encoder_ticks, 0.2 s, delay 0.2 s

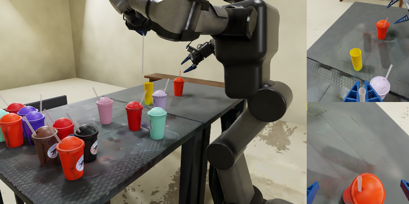R joints -8 -51 -12 -114 121 -62 51, 476 -318 226, 72 28 -64, 62 -67 41, 100. L joints -10 90 16 -108 -42 -58 -40, 396 211 451, 43 -79 -45, -89 -45 -6, 5. Camera -309 1040 459, 58 -75 -30, -79 -62 1
1962,1469,1915,750,3420,1347,2630,100,1932,3070,2230,814,1567,1387,1595,5

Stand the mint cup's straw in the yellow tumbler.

1962,1469,1915,750,3420,1347,2630,101,1670,2937,1958,953,1537,1440,1521,0
